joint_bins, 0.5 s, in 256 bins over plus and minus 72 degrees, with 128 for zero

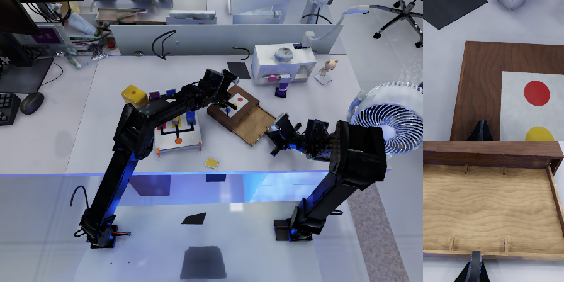R joints -15 97 29 20 -47 -40, 343 -262 21, 60 59 -54, 70 -71 0, 6. L joints -38 141 116 -17 1 5, 503 -104 48, 53 -48 -70, -67 -74 0, 0. Camera -121 -16 832, 48 -2 -88, -3 -100 1

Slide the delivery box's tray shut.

146 139 141 138 141 145 0 128 128 128 128 128 128 0
